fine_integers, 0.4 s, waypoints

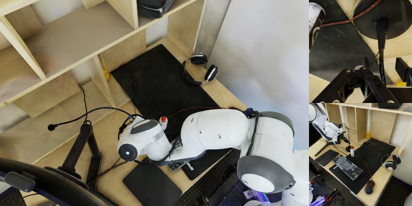R 684 149 113, 48 -41 -78, 54 84 -11, 47. Camera 327 341 1101, 34 -30 -89, -65 -76 1
68420,14892,11328,6529,24129,-3834,4677

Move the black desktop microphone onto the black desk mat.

68294,14856,11411,6521,24128,-3829,4221
